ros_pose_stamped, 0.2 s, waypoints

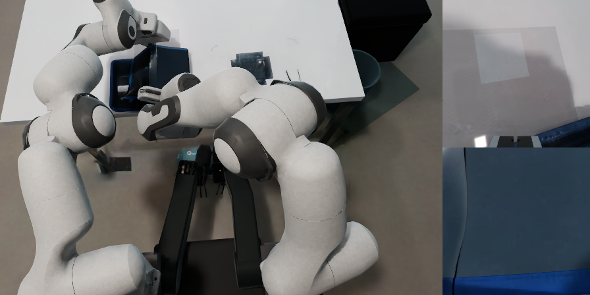R 553 119 47, 34 39 -86, -8 -89 -44, 2. L 801 167 57, 13 -28 -95, -19 -95 25, 3. Camera 2 -49 983, 37 -2 -93, -8 -100 -1
right_pose: {position: {x: 0.5532, y: 0.1187, z: 0.0466}, orientation: {x: -0.960, y: 0.076, z: -0.158, w: 0.216}}
right_gripper: {position: 0.0018}
left_pose: {position: {x: 0.8014, y: 0.1668, z: 0.0574}, orientation: {x: 0.984, y: -0.086, z: 0.076, w: 0.136}}
left_gripper: {position: 0.0026}

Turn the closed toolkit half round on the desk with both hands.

right_pose: {position: {x: 0.5613, y: 0.0930, z: 0.0466}, orientation: {x: -0.960, y: 0.076, z: -0.159, w: 0.215}}
right_gripper: {position: 0.0000}
left_pose: {position: {x: 0.7799, y: 0.1745, z: 0.0614}, orientation: {x: 0.984, y: -0.078, z: 0.065, w: 0.145}}
left_gripper: {position: 0.0000}
